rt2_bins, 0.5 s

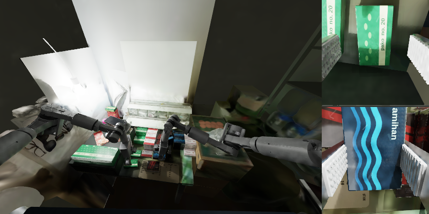R 453 11 92, 8 14 -99, 99 -9 7, 49. L 425 218 86, 0 0 -100, -100 -8 0, 68. Base. Camera 55 -2 804, 81 1 -58, 2 -100 0

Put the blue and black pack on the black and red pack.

0 128 140 127 128 127 130 106 128 128 128 128 128 128 36 128 128 128
